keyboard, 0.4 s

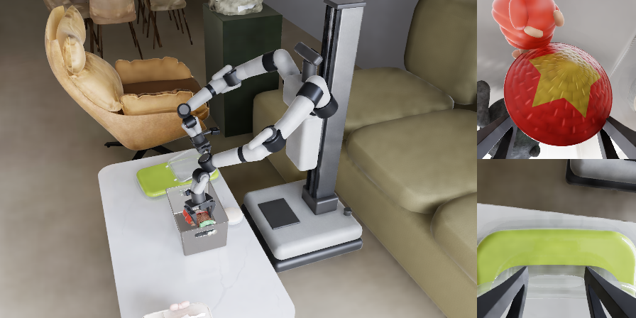R -165 1198 1800, 28 95 14, 45 0 -89, 49. L -149 1225 1354, 13 98 -14, 83 -3 56, 68. Camera 1294, 0 56 83, 100 0 0

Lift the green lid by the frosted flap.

R> a3 r12 s2 i2 l3 z22 L> a1 r1 z8
